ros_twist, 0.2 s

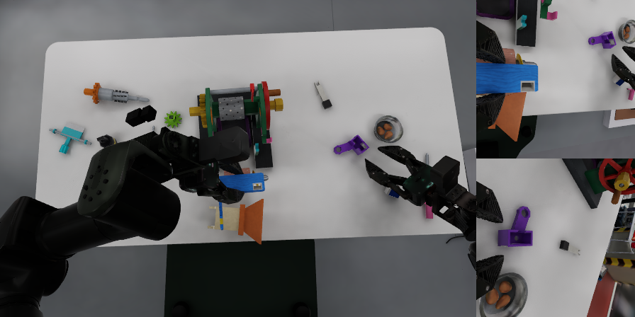R 421 -360 44, 63 49 -60, 62 -79 0, 44. L 346 -5 181, -14 -52 -84, -98 -4 19, 38. Camera 284 -8 867, 17 1 -99, -3 -100 -1

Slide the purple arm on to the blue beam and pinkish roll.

right_twist: {linear: {x: 0.041, y: 0.042, z: -0.049}, angular: {x: 0.00, y: 0.00, z: 0.00}}
right_gripper: {position: 0.043}
left_twist: {linear: {x: 0.000, y: 0.000, z: 0.000}, angular: {x: 0.00, y: 0.00, z: 0.00}}
left_gripper: {position: 0.025}
